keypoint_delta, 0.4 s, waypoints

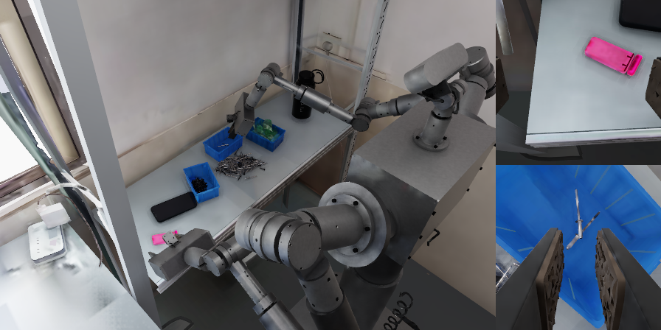R -64 899 1151, -42 90 13, -3 -16 99, 17. L -230 856 582, -54 62 56, 72 0 69, 78. Camera 977, 0 68 73, 100 0 0

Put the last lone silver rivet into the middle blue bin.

R535465484501501506502502497 L500500500500500500500500500
